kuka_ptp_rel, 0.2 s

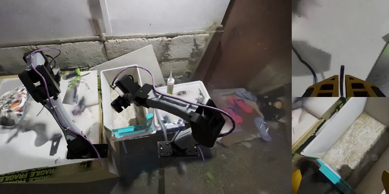R joints 52 80 56 -29 2 3, 231 52 148, 39 45 -80, 74 -67 -1, 92. L joints 30 138 118 -76 -8 25, 371 472 41, -16 7 -98, 7 -99 -8, 4. Camera -159 -44 855, 49 -3 -87, -4 -100 1

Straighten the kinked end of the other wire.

R: PTP_REL {A1 0.04, A2 0.00, A3 -0.02, A4 0.05, A5 0.02, A6 -0.07}
R: GRIP(92.7)
L: PTP_REL {A1 0.00, A2 0.49, A3 -0.97, A4 1.14, A5 0.09, A6 -0.39}
L: GRIP(0.0)
